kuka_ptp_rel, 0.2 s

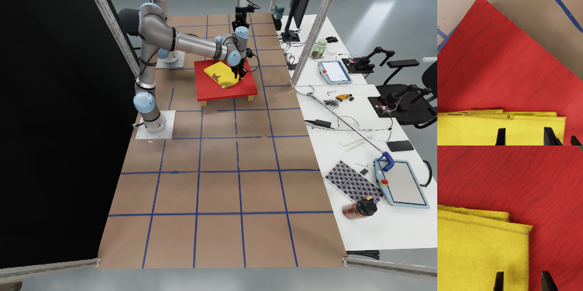R joints 106 -65 89 -114 -91 -30, 578 -70 141, 0 0 -100, 72 -69 0, 34. L joints -93 -105 -81 -84 74 -48, 593 142 304, 0 -26 -97, 71 -68 18, 35. Camera 468 -1109 985, -3 50 -87, 100 0 -3

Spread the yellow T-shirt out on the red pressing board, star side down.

R: PTP_REL {A1 0.01, A2 0.12, A3 0.14, A4 -0.26, A5 0.00, A6 0.02}
R: GRIP(33.6)
L: GRIP(34.4)
